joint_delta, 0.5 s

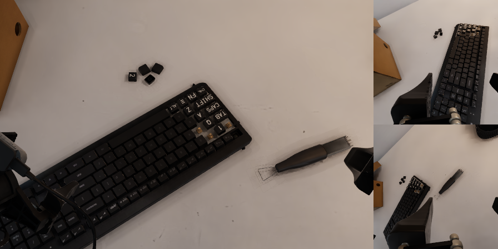R joints 12 43 -32 12 41 31, 216 -222 176, 61 23 -76, -27 -84 -47, 100. L joints -13 44 -24 -23 30 42, 220 213 148, 64 -31 -70, -54 -83 -13, 100. Camera 21 -1 674, 45 4 -89, 6 -100 -2

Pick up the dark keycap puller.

R536732332469599712464 L478758369353520717500
